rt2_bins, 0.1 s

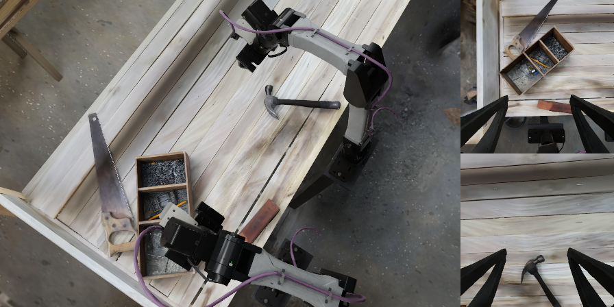R 444 -286 176, 39 0 -92, -4 -100 -2, 89. L 277 270 314, 48 -1 -88, -1 -100 0, 90. Camera 162 256 1169, 15 -22 -96, -84 -55 0

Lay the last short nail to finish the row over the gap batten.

0 128 128 128 128 128 128 0 128 128 128 128 128 128 0
